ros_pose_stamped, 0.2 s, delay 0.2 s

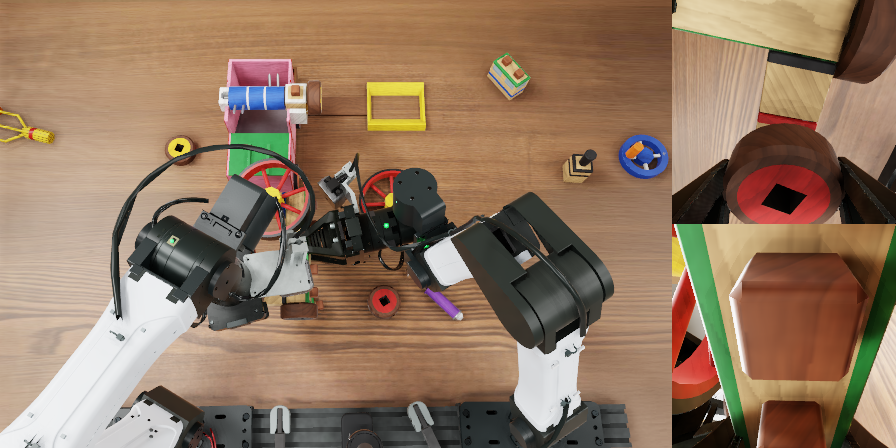R 246 77 126, -21 98 -6, 7 -5 -100, 31. L 178 146 161, 8 -6 -99, -97 -23 -7, 51. Camera 20 23 905, 32 0 -95, -2 -100 -1
right_pose: {position: {x: 0.2458, y: 0.0775, z: 0.1256}, orientation: {x: -0.722, y: -0.097, z: 0.051, w: 0.683}}
right_gripper: {position: 0.0315}
left_pose: {position: {x: 0.1782, y: 0.1459, z: 0.1609}, orientation: {x: -0.783, y: 0.620, z: -0.052, w: 0.003}}
left_gripper: {position: 0.0512}

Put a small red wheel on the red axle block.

right_pose: {position: {x: 0.2454, y: 0.0777, z: 0.1259}, orientation: {x: -0.722, y: -0.098, z: 0.051, w: 0.683}}
right_gripper: {position: 0.0000}
left_pose: {position: {x: 0.1782, y: 0.1452, z: 0.1583}, orientation: {x: -0.784, y: 0.619, z: -0.052, w: 0.006}}
left_gripper: {position: 0.0102}
